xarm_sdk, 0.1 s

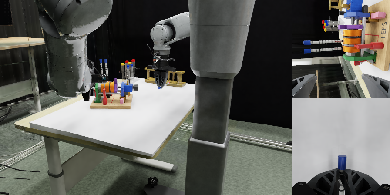R 296 -355 49, 0 2 -100, 100 -6 0, 6. L 433 7 153, 39 -88 -26, -12 23 -97, 59. Camera -139 736 389, 41 -85 -32, -90 -43 0
right.set_servo_cartesian([296.0, -354.8, 49.4, 179.9, -0.9, 86.3])
right.set_gripper_position(60)
left.set_servo_cartesian([433.4, 6.7, 153.0, -105.1, -1.0, -155.9])
left.set_gripper_position(636)

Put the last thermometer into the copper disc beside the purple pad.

right.set_servo_cartesian([294.5, -354.4, 50.3, 179.9, -1.1, 86.1])
right.set_gripper_position(4)
left.set_servo_cartesian([433.3, 6.7, 152.9, -105.1, -1.0, -156.0])
left.set_gripper_position(651)
